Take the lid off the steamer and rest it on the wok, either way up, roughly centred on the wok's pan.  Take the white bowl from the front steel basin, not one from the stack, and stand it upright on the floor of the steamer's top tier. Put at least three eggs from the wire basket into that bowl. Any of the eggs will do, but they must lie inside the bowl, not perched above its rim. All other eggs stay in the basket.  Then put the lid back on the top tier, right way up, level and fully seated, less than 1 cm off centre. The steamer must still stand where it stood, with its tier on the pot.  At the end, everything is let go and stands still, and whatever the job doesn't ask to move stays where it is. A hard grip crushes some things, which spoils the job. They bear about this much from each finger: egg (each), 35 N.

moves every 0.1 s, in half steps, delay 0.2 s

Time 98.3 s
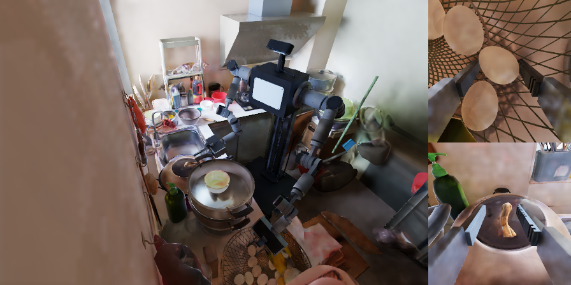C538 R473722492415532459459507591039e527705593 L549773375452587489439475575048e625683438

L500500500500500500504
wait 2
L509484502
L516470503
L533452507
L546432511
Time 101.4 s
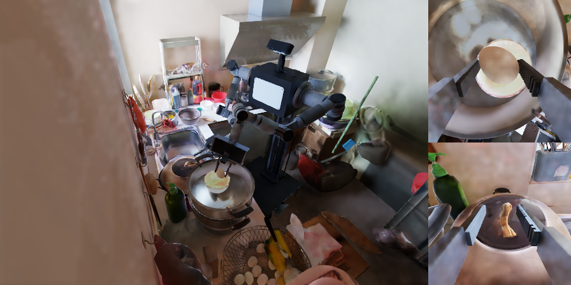C538 R473722492415532459459507591039e527705593 L509693431474595483411483543048e589653460

L484588497
L491576495
L497556497
L500538500
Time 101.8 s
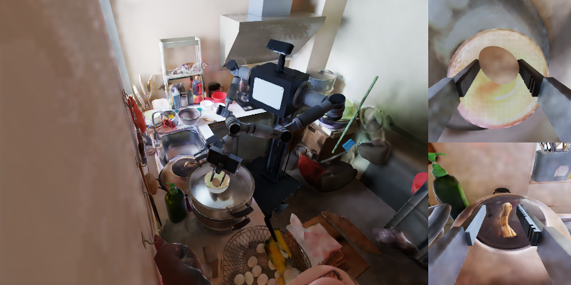C538 R473722492415532459459507591039e527705593 L504711431474595483411484543048e589657462

L500520500
hold
hold
hold
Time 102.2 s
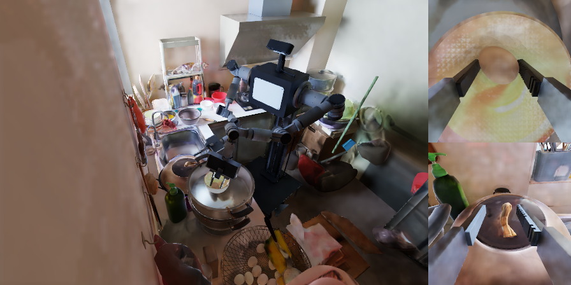C538 R473722492415532459459507591039e527705593 L504718431475595483411484543048e589660463

L500500500500498500514
L500500500500498500509
hold
hold
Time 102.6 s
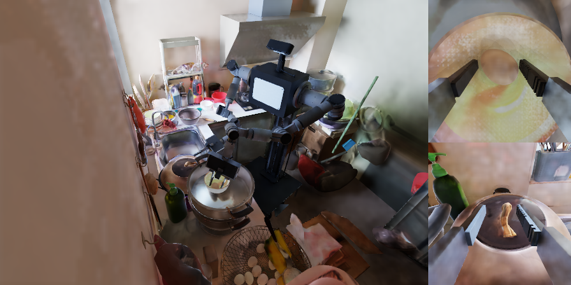C538 R473722492415532459459507591039e527705593 L504718431474595483411484542056e589660463

hold
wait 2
L505482504
L508466506
L519442508
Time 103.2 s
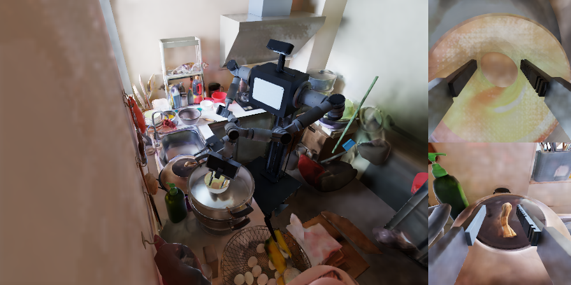C538 R473722492415532459459507591039e527705593 L504717431475595483411484542057e589660463

L528420511
L544416501
L560414491497500503500
L572430472496498505500
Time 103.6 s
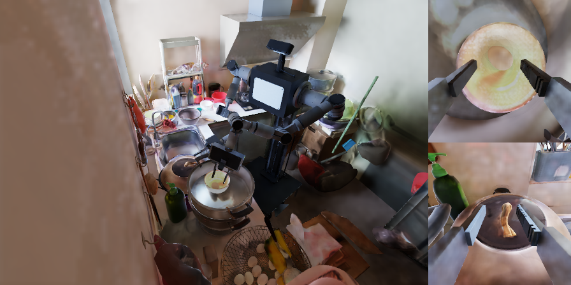C538 R473722492415532459459507591039e527705593 L509703433475595482411484542057e590660462

L576448457496496505500
L583468437495496506500
L587486422495496506500
L591496412495496506500
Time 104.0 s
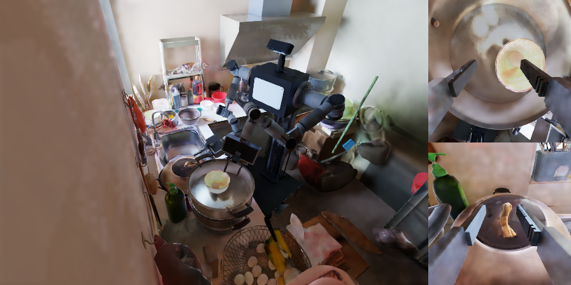C538 R473722492415532459459507591039e527705593 L524688426471593479411482541057e595664455

L590500406495496506500
L589510405494496508500
L588518407494496508500
L578538412495494506500
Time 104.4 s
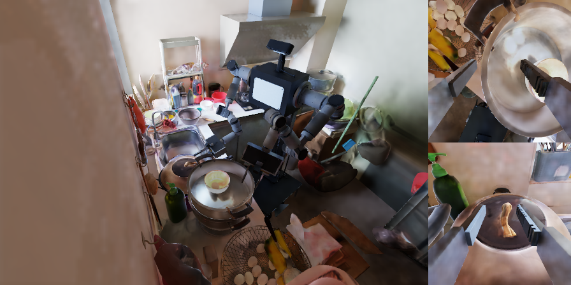C538 R473722492415532459459507591039e527705593 L544687406467591474411479540057e608672445

L569554417494494508500
L554576428495496506500
L540592437496496505500
L523610451496498505500
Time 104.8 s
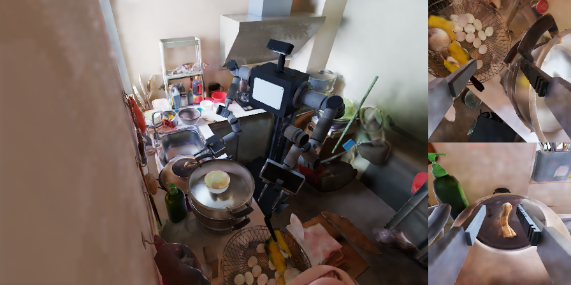C538 R473722492415532459459507591039e527705593 L559696387462587468411475538057e623682439

L511622462496498505500
L498628475
L490630481497498503500
L486628483
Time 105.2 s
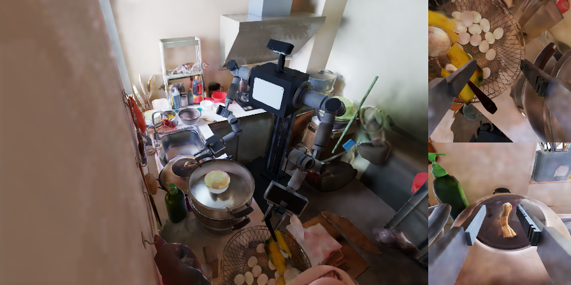C538 R473722492415532459459507591039e527705593 L563720377460585465411473537057e635694444

L482626484499498502500
L478604479
L475584476
L477556481
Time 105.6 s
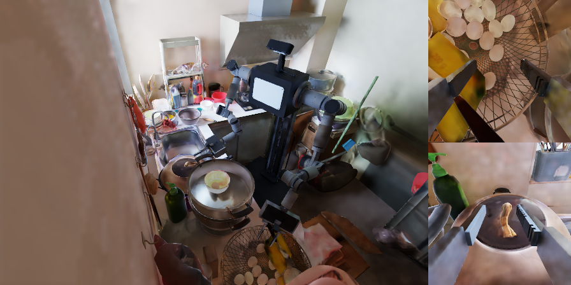C538 R473722492415532459459507591039e527705593 L560747372459583463411472536057e638700450

L482530484
L491514492
hold
hold
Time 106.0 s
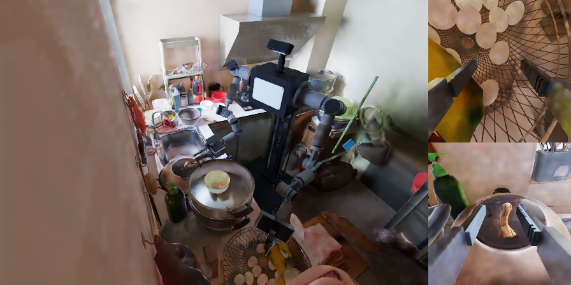C538 R473722492415532459459507591039e527705593 L556758369459583463411472535057e636699449

hold
L494512495499500502494
L486524488499500502494
L480538483
L473544477
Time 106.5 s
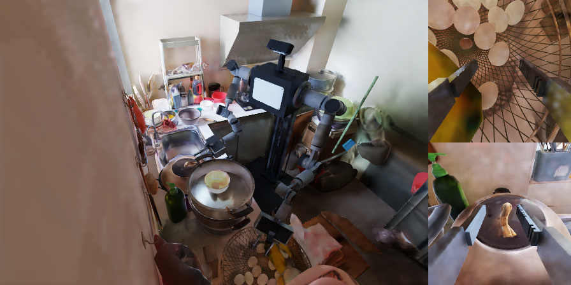C538 R473722492415532459459507591039e527705593 L555761368459583463411472536054e634698449

L474538481
L479528485
L485524487
L485520487
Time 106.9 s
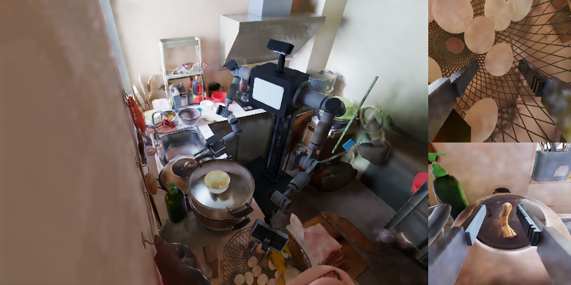C538 R473722492415532459459507591039e527705593 L550770364459583463411472536052e628692446

L491508492
L496498499
L500500500
hold
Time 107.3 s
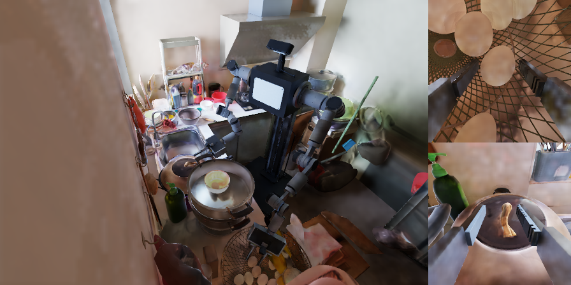C538 R473722492415532459459507591039e527705593 L548773362459583462411472536052e623687443

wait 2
L500500500500500500494
L500500500500500500494
L500500500500500500488
L500500500500500500488
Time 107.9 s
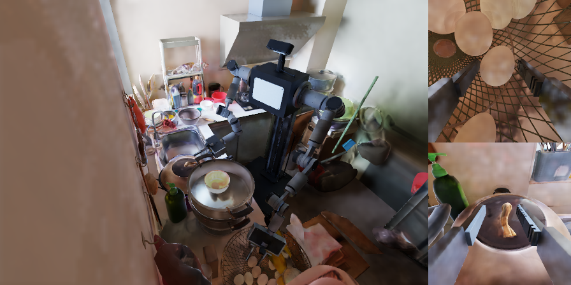C538 R473722492415532459459507591039e527705593 L548773362459583462411472536049e623687443

L500500500500500500488
L500500500500500500488
L500500500500500500494
L500500500500500500494
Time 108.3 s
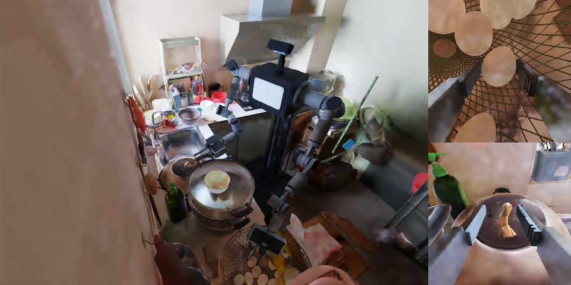C538 R473722492415532459459507591039e527705593 L548773362458583462411472536041e623687443

L500500500500500500494
L500500500500500500504
hold
hold
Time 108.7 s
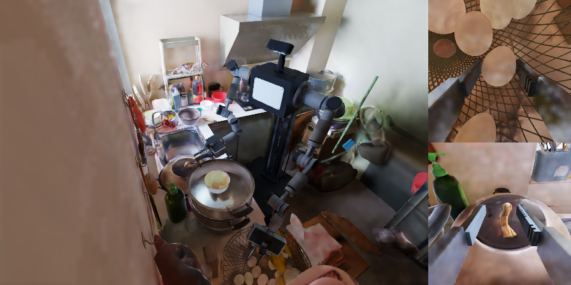C538 R473722492415532459459507591039e527705593 L548773362458583462411472536042e623687443

L508486506
L515470513
L532450524
L541432535
L549414542
L550396543
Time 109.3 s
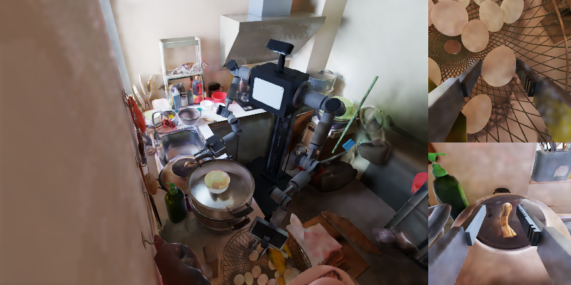C538 R473722492415532459459507591039e527705593 L551763366458583463412471537042e631695448

L543388536503500497500
L529380525504500495500
L520374520504498495500
L516370519505498497500
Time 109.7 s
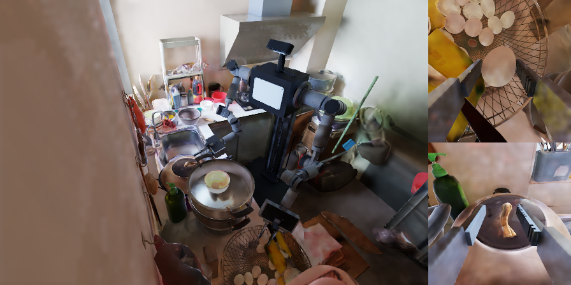C538 R473722492415532459459507591039e527705593 L561741375460584464411473536042e638700450

L508370525505500497500
L500370531504500495500
L484384547505498494500
L469396558508498494500
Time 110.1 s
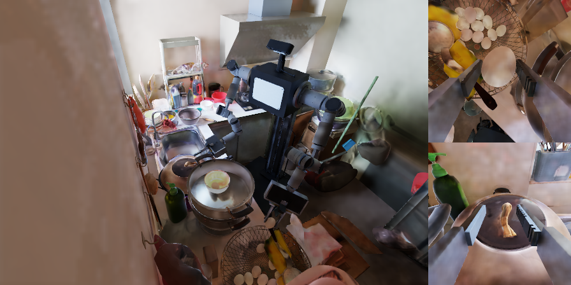C538 R473722492415532459459507591039e527705593 L564713379463587467410474534042e630690443

L449418572508500494500
L436434582508498494500
L422456591509498492500
L413474596509500492500
